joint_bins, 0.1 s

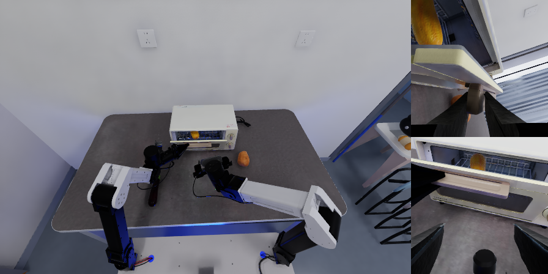R joints 51 86 54 7 33 14, 351 -23 186, 87 25 -42, 28 -96 1, 75. L joints -12 112 52 58 41 -67, 451 80 166, 58 -82 -4, -26 -23 94, 16. Camera -83 3 848, 66 -2 -75, -4 -100 0

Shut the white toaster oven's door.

128 128 128 128 128 128 205 128 133 139 124 127 114 77
